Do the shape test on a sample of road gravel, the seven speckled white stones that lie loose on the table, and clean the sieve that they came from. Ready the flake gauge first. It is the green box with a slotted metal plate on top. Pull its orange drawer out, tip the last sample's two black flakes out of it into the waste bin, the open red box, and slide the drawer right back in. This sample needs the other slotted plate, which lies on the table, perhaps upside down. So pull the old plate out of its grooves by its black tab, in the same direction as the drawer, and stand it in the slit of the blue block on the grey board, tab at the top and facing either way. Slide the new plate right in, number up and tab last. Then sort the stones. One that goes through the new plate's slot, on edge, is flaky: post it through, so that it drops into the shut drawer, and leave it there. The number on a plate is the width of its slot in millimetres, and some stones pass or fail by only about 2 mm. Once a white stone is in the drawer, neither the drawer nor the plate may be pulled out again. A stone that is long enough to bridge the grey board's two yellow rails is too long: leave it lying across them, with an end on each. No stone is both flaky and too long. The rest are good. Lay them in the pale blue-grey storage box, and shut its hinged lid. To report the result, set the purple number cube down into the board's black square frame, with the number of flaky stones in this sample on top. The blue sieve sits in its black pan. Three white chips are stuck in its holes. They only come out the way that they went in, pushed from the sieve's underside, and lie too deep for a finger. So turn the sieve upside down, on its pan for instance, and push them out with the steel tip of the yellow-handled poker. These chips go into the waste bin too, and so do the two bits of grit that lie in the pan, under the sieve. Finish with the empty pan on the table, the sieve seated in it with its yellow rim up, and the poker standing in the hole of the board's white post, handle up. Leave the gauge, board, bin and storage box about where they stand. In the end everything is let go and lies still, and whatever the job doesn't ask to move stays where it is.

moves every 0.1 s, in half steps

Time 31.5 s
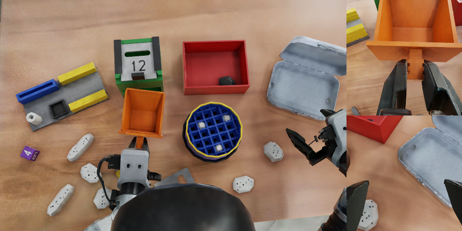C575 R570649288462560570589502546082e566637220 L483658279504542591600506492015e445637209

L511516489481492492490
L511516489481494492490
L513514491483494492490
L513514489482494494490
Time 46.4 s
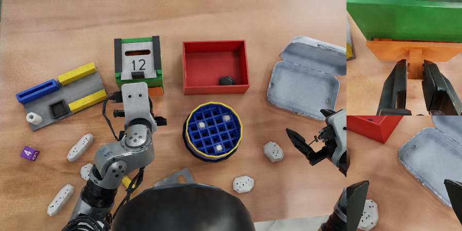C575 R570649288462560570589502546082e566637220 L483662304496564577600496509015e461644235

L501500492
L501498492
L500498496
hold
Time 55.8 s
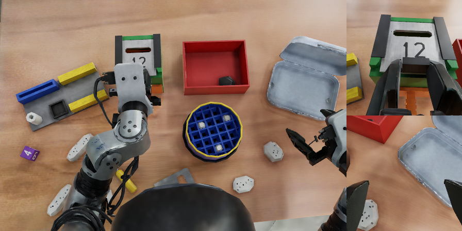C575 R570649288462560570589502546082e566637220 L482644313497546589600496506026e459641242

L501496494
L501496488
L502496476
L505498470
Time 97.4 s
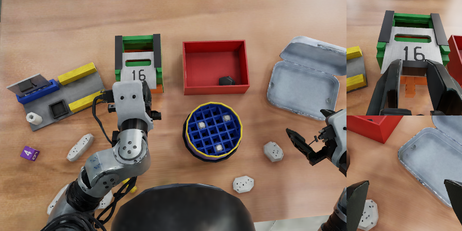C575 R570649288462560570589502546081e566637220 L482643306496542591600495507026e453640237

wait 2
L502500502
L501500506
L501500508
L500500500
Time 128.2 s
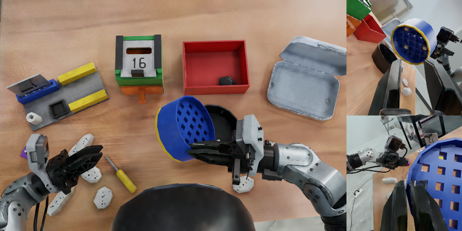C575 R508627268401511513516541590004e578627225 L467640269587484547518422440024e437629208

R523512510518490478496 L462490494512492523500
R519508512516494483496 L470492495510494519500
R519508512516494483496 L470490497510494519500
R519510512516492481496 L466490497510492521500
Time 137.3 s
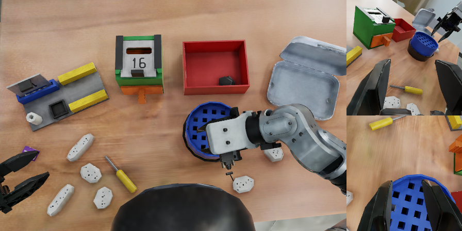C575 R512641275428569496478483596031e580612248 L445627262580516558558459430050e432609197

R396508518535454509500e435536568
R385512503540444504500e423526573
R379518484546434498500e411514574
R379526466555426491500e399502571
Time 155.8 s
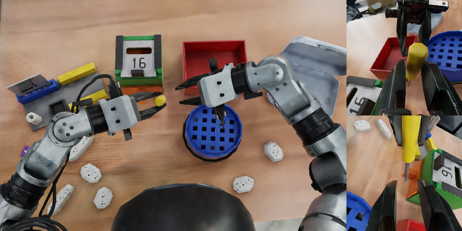C575 R504636296413548494474465590021e569616259 L497630292588528538529531410016e433623234

R529488493489518505500
R529486493489524509500
R518486496493520507500
R518486496493520507500 L506498499496502502490
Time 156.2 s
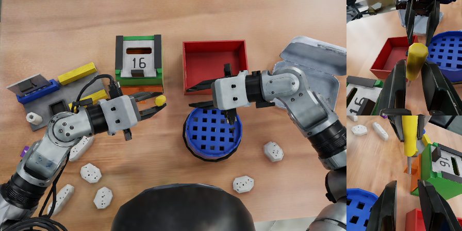C575 R509635295411545501486470594021e574616254 L497630292588528538529532410016e433622235

R523488494491520507500 L513498495494506503490
R529488493491524509500 L517502494489508505490
R523488494493520507500 L515504491490508503490
R523488494493518507500 L517504492486508503490
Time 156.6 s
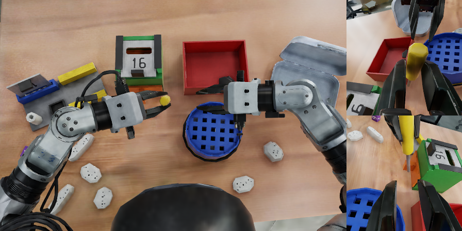C575 R513633293409541510499474597021e579614248 L500629292589531533524529408016e434621238

R527488495493518509500 L521504492484508504490
R531490493493522509500 L525502492482510504490
R531486493495522510500 L523506490480510504490
R529486491495518510500 L521506490482508504490
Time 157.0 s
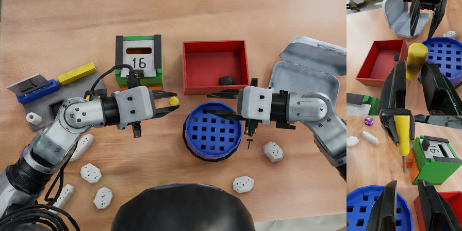C575 R518632291409537518511479597021e583613241 L504629291590536525518522404016e435620243

R529486491495516510500 L519506492482508504490
R529484491495516512500 L519504492484508504490
R531484493495516512500 L519504494484506502490
R527486495495514510500 L515504493486506503490
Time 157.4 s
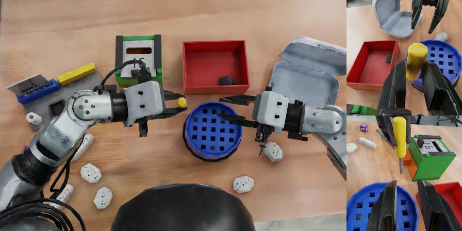C575 R523630289409532525521484597021e586611235 L507629290590539518513515402016e437619247

R527488493495514510500 L513504495486504503490
R529490491495512508500 L512504497488504503490
R533490489495512508500 L515504495488504503490
R533486491495512508500 L515504495488504503490
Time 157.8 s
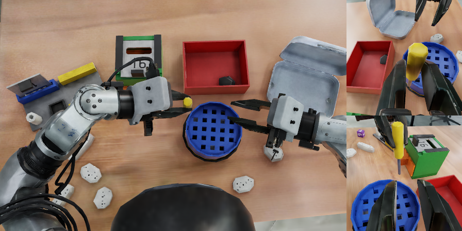C575 R528629287409529530529489595021e587609230 L510629290590542513510510401016e439619250

R531488489495512510500 L512504497490504503490
R531488489495510510500 L512504497490504503490
R521490494497506506500 L508502497492502501490
R521494492498506504500 L506502497492502501490
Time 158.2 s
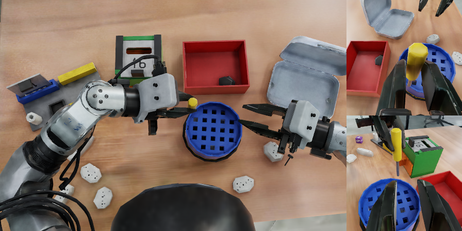C575 R532627285410525535534493594021e588607225 L512629289590543510508505400016e441618252

R527498489496506502500 L504502498494502501490
R532500483494508501500 L506502499494502501490
R532494485494506501500 L508504499494502501490
R531494487494506503500 L508504499494502501490
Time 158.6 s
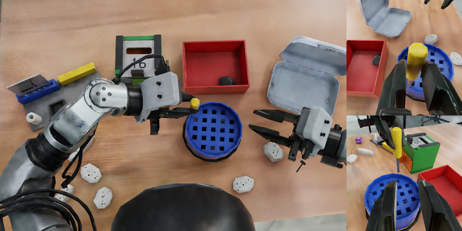C575 R537626282410525537537497593021e588605220 L513630289589544507507503400016e442618253

R533494487496506504500 L508502499494502501490
R535498487494510503500 L506502499494502501490
R535500487494510501500 L506502499
R533500487494508499528 L504504498
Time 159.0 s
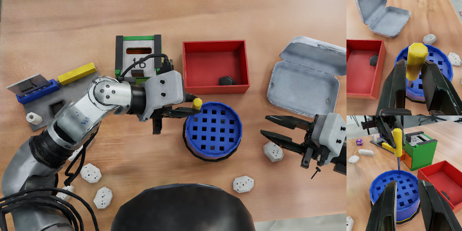C575 R541625279411524539541501591026e588603216 L514630289589545506506500400016e443618254

R534502485496506498528 L504504498
R536504485496508498517 L504504498498502502490
R536506483494508497500 L504504500
R536506483494508495500 L502506500
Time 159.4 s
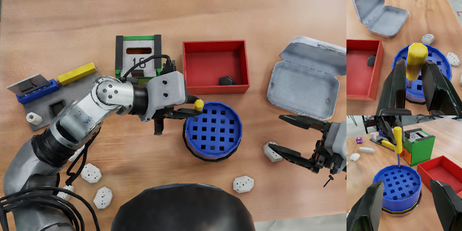C575 R546625276413526541543502590049e588602212 L515631288589546504505499400016e444618255

R536506481494508495500 L502506502498500500490
R538506484494510495500 L502504502
R536506483494508495500 L502504500
R534508485494508495500
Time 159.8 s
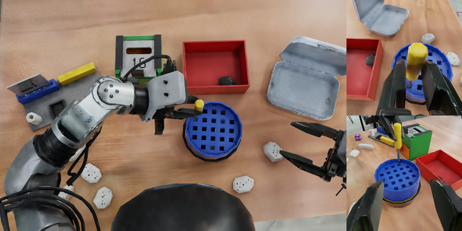C575 R551625273414528543546503589049e587601208 L515632289589545504505498400016e444619255

R532510485494508495500 L502502500
R530510485494506495500
R528512485495506493500 L502502500498500502490
R525512486495506493500
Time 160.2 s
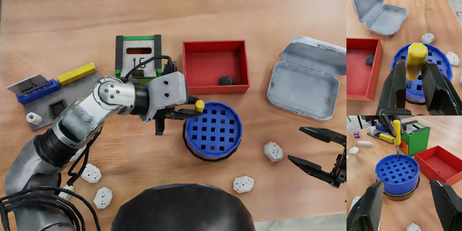C575 R554625271416529545548503588049e586600206 L515632288589546503505498400016e444619255

R523512486496506496500
R523512488496506496500 L500502502
R521514488494506495500
R521514490494506495500
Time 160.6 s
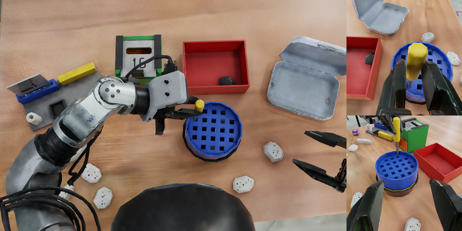C575 R556626270417530546549502587049e585600204 L515633289589546503505497400016e444619255

R519512490494506495500 L502500500
R519512490494506495500
R519512490494504495500
R517512490494504495500
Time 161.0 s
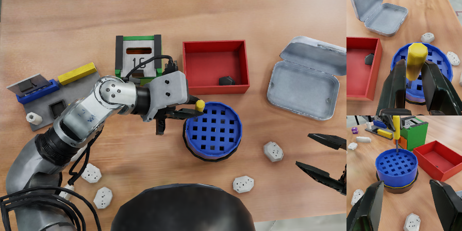C575 R558626269417532546549502587049e585600203 L515633289589546503505497400016e444619255

R517512490494504495500
R517510490494506495500 L500502500
R517510492494506497500
R517512492494506497500
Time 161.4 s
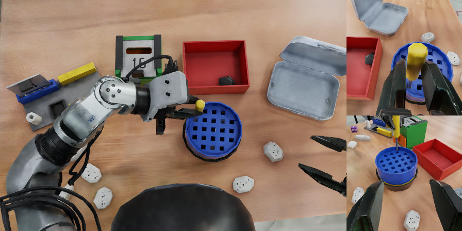C575 R559626268418532547550502587049e585600202 L515633289589546503505497400016e444619255

R517512490494504497500
R517512490494504495500
R519512490494506495500
R519512490494506495500
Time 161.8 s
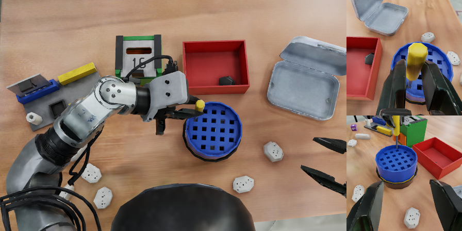C575 R560626267418533547551502586049e584600202 L515633289589546503505497400016e444619255

R517512492494506497500
R513510493494504497500
R511510493494504497500e500488498
R511510495494504497500
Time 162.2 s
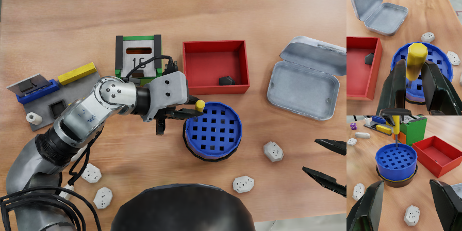C575 R560627267419534547550502586049e584600202 L515633289589546503505497400016e444619255

R511508495494504499500
R506506499
R504504498
R502504498
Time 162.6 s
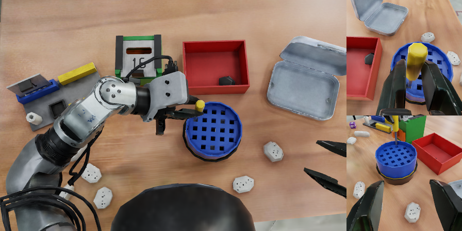C575 R561628266419535547552503586049e584599201 L515633289589546503505497400016e444619255

hold
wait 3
L502504500
L502506498
L502508498
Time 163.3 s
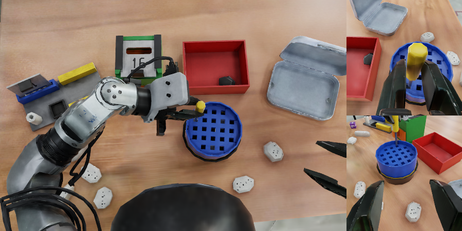C575 R561628266419535547552504586049e584599202 L516634288589546503505497400016e445619255

L502508500502500498490
L502508500
L502508500
L500508502
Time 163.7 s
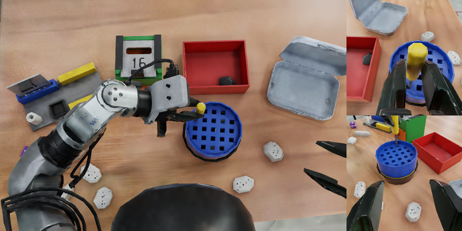C575 R561628266419535547552504586049e584599202 L516635288589545503504498400016e444620254

L500506502
L500508500
L500508500
L500508502
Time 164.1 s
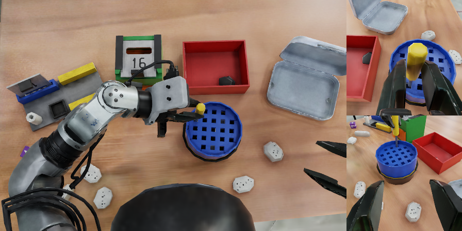C575 R561628266419535547552504586049e584599202 L516636288589545503504498400016e445621254

L500508502
L498506502
L498504500
hold
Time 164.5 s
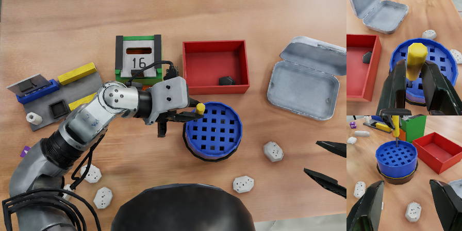C575 R561628266419535547552504586049e584599202 L516637288589545503505498400016e445621254

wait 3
L500506500
L500512500
L500520502
L500528502
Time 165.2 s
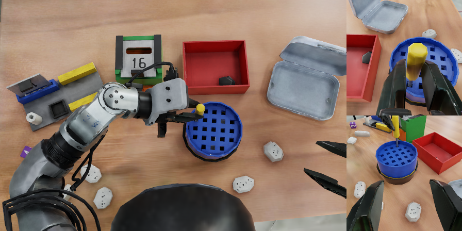C575 R561628266419535547552504586049e584599202 L516639288589545503504498400016e445622253

L500530500
L500516502
L500490500
L500468500
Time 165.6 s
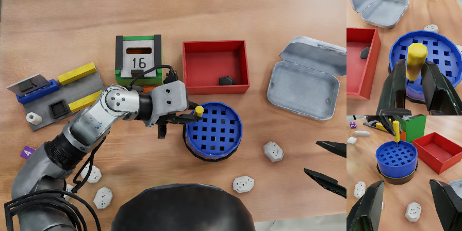C575 R561628266419535547552504586049e584599202 L516641288589546503505498400016e445623253

L500452500
L500448500
L507464489
L512480479
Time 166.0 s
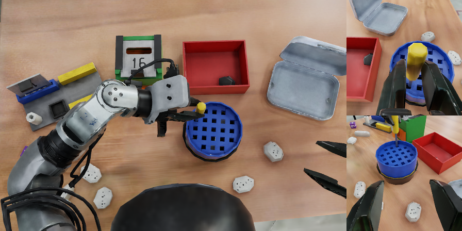C575 R561628266419535547552504586049e584599202 L516634287589546503504499400016e444620254

L517488471
L515492473
L514496475
L512498477
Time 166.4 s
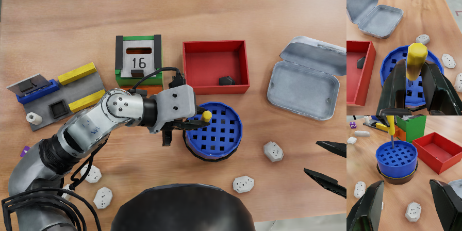C575 R561628266419535547552504586049e584599202 L519633283589546503505499400016e445621254

L514498477
L512498479
L512500481
L510500483
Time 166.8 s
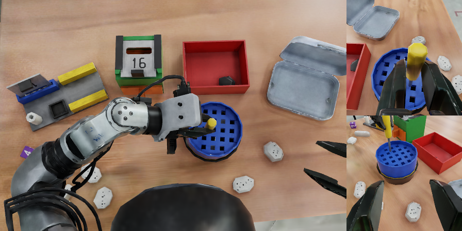C575 R561628266419535547552504586049e584599202 L521633280589546503505499400016e445622254

L507500485
L507500487
L507500487e510512499
L507500487
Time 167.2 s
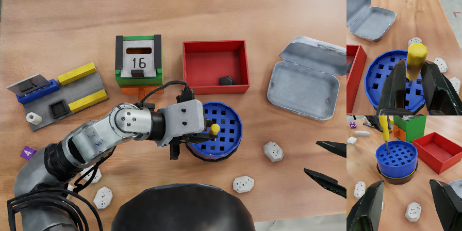C575 R561628266419535547552504586049e584599202 L522633277589545502504498400016e446623253

L505500490
L502500496
L505500494
L505502492
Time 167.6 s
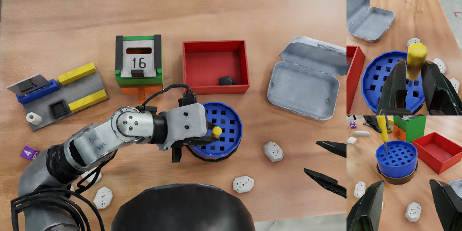C575 R561628266419535547552504586049e584599202 L523633276589546504505499400016e447624253

L505502490
L505502490
L505500490
L505500490
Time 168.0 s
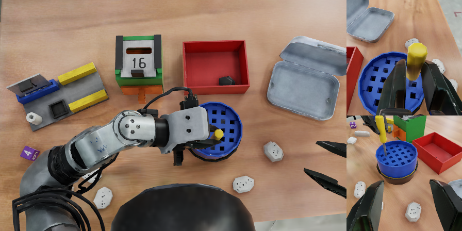C575 R561628266419535547552504586049e584599202 L523633275589545504505499400016e447625253

L505500490
L505502490
L505502490
L505502490
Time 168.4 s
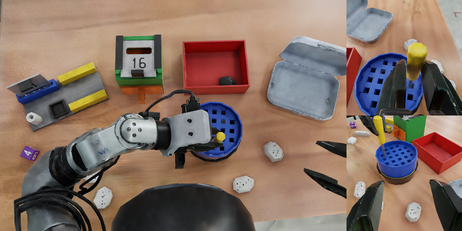C575 R561628266419535547552504586049e584599202 L524633274589545504505499400016e447625253

L505502492
L503502494
hold
hold
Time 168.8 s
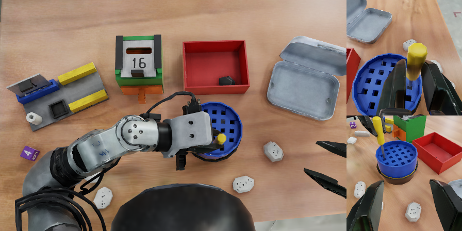C575 R561628266419535547552504586049e584599202 L525633273589545504505499400016e448625253

hold
hold
hold
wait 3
L500502500497500506490
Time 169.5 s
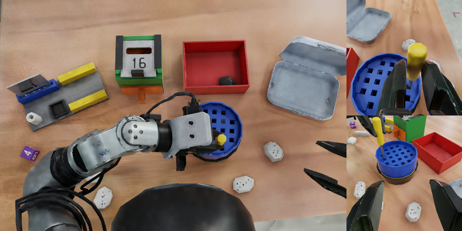C575 R561628266419535547552504586049e584599202 L525633273589546503505498400016e448625253

L498502500497498514490
L498502502497498512490
L498504502497498506490
L498504502
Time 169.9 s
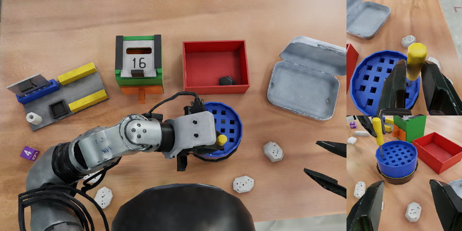C575 R561628266419535547552504586049e584599202 L524634273586550503505497400016e449624255

hold
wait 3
L500502502
L500504500502500500490
L500504500
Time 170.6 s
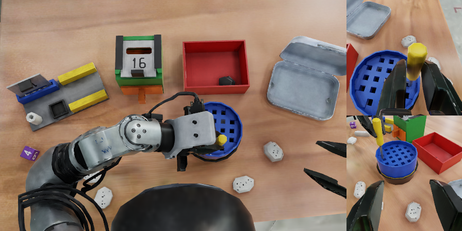C575 R561628266419535547552504586049e584599202 L524634273587550503506497400016e449624255

L500508500
L500508500
L500510500
L500510498
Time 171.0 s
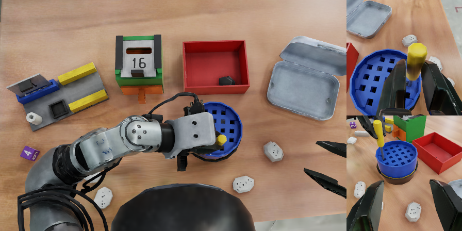C575 R561628266419535547552504586049e584599202 L525635273587550504506497400016e449625254

L500510498
L498512498
L498512498
L498510498
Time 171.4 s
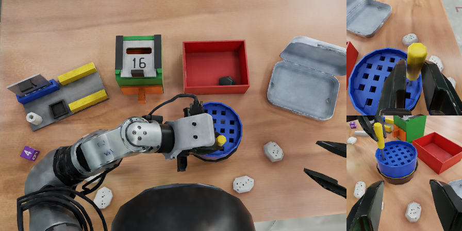C575 R561628266419535547552504586049e584599202 L525636273587550504506498400016e448625254

L500508498
L500504498
hold
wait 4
L500508500
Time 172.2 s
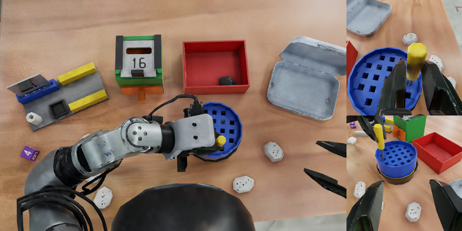C575 R561628266419535547552504586049e584599202 L525637273586550504506498400016e448626253

L498514500
L500520500
L498524502
L498526502
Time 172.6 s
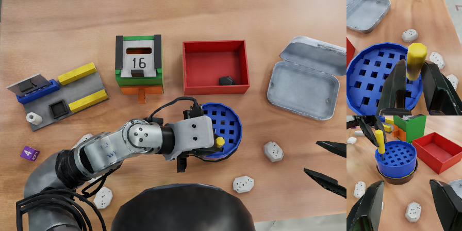C575 R561628266419535547552504586049e584599202 L524641273586550503506497400016e448627252

L500520502
L502498500
L500474502
L500456500
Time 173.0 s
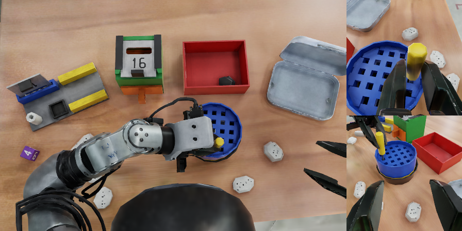C575 R561628266419535547552504586049e584599202 L524640273586551503505497400016e448627252

L500448500
L499456510
L496464520
L495480532
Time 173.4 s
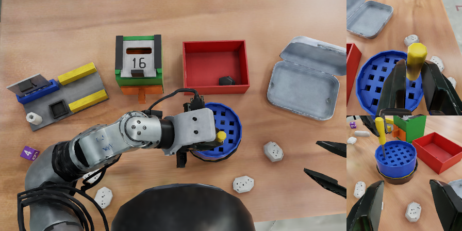C575 R561628266419535547552504586049e584599202 L524634275586551503505497400016e449623256

L493490533
L492494537
L494496538
L498496526
